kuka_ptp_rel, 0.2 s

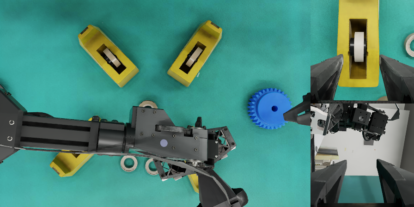R joints -39 -48 85 -60 -67 -53, -12 -226 235, -24 96 12, -8 -15 99, 36. L joints -6 36 -24 -13 71 63, -97 -68 93, -23 -10 -97, -42 91 0, 42. Camera -1 13 722, 2 0 -100, 1 -100 0

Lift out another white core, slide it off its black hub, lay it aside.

R: PTP_REL {A1 -0.19, A2 -0.51, A3 -0.13, A4 -0.46, A5 0.49, A6 0.52}
R: GRIP(37.2)
L: PTP_REL {A1 0.02, A2 0.03, A3 0.33, A4 0.30, A5 -0.57, A6 0.17}
L: GRIP(41.7)
